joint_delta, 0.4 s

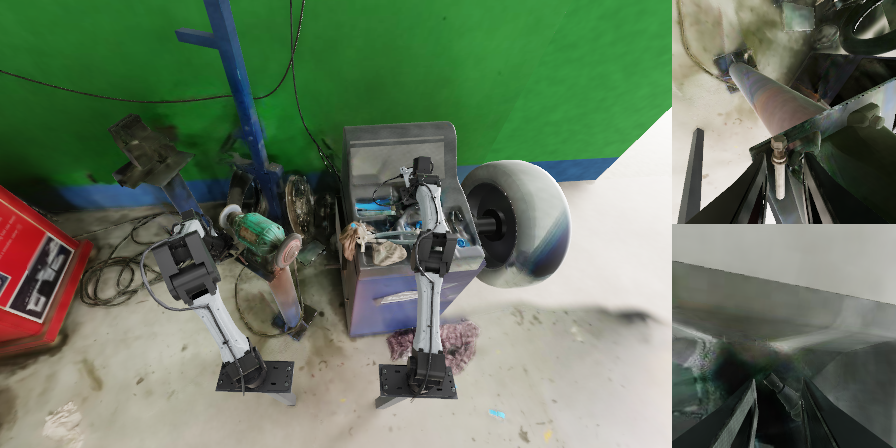R joints -4 154 154 -55 3 -22, 638 -285 899, 57 -9 -82, 22 -94 25, 32. L joints 31 122 86 -46 24 -18, 399 394 829, 32 -28 -91, 67 -61 42, 26. Camera -120 -1 1676, 62 1 -79, 3 -100 0

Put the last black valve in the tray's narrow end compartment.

R496505475521491494501 L495523498507504508499
